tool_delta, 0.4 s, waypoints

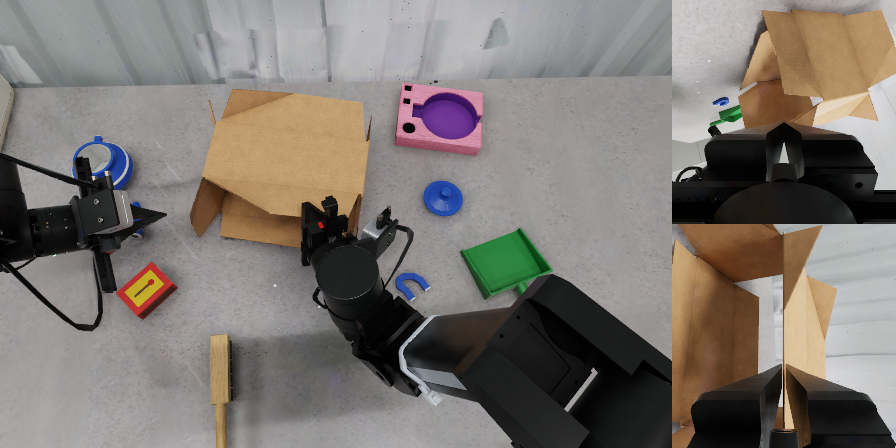R -31 585 267, -37 31 87, 4 -94 35, 3. L -231 577 252, 77 51 38, -25 -31 92, 0. Camera 740, 1 92 39, 100 -1 0

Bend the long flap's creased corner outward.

R500500500500500500497 L457513549504508509500
